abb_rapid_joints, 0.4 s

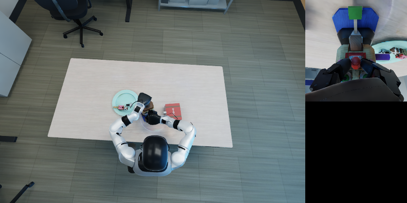R joints -89 -44 111 1 -56 14 -40, 299 42 127, 62 32 -71, -46 89 0, 15, tips -8 71 129, -8 92 127, -47 41 57. L joints -72 46 -51 -7 32 32 -32, 360 74 199, 2 2 -100, 83 -56 1, 26, tips 3 66 123, 3 101 129, 45 46 56. Camera 65 16 1132, 32 1 -95, 8 -100 1
T_ROB_R: MoveAbsJ [-89.3,-44.2,111.2,0.8,-56.5,14.0,-40.2], vmax, fine, tool0;
T_ROB_R: g_MoveTo 15.4;
T_ROB_R: Set_thumb [-8.5,70.9,128.8];
T_ROB_R: Set_index [-8.2,92.2,127.0];
T_ROB_R: Set_middle [-47.3,40.7,57.2];
T_ROB_L: MoveAbsJ [-71.8,46.1,-50.9,-6.6,31.6,32.1,-31.7], vmax, fine, tool0;
T_ROB_L: g_MoveTo 26.1;
T_ROB_L: Set_thumb [3.1,66.2,122.8];
T_ROB_L: Set_index [2.6,100.8,128.6];
T_ROB_L: Set_middle [45.0,46.1,56.4];

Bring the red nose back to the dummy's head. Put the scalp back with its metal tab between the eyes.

T_ROB_R: MoveAbsJ [-90.2,-43.2,110.5,3.5,-55.2,12.0,-41.2], vmax, fine, tool0;
T_ROB_R: g_MoveTo 0.0;
T_ROB_R: Set_index [-8.3,92.4,127.1];
T_ROB_L: MoveAbsJ [-71.8,46.1,-51.1,-6.3,31.4,32.0,-31.8], vmax, fine, tool0;
T_ROB_L: g_MoveTo 0.0;
T_ROB_L: Set_index [2.7,101.1,128.7];
T_ROB_L: Set_middle [45.0,46.1,56.2];
